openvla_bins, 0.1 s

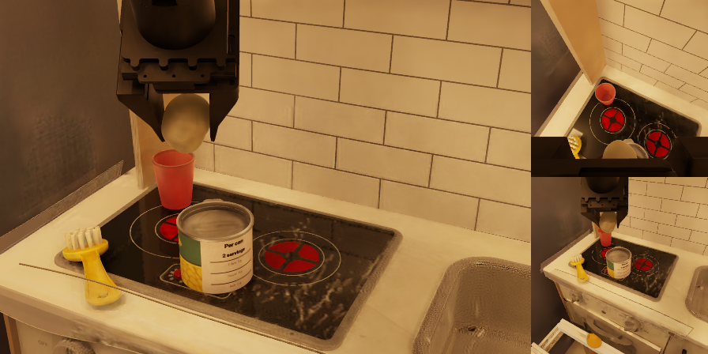R -64 -39 557, 0 39 92, 100 -1 1, 37. Camera 345, 0 -90 -44

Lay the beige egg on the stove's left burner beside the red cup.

124 130 133 126 124 127 108
